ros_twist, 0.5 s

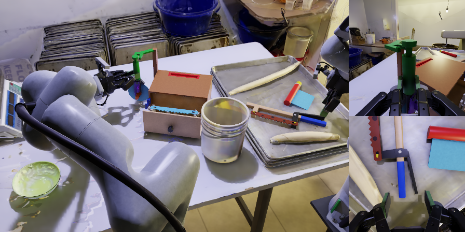R 386 -440 101, 18 21 -96, 76 -65 0, 70. L 749 211 158, 32 -95 2, -95 -31 5, 25. Camera -482 407 966, 74 -22 -64, -29 -96 -1

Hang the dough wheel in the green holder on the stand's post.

right_twist: {linear: {x: 0.000, y: 0.000, z: 0.000}, angular: {x: 0.00, y: 0.00, z: 0.00}}
right_gripper: {position: 0.070}
left_twist: {linear: {x: 0.003, y: -0.004, z: 0.000}, angular: {x: 0.00, y: 0.00, z: 0.00}}
left_gripper: {position: 0.000}
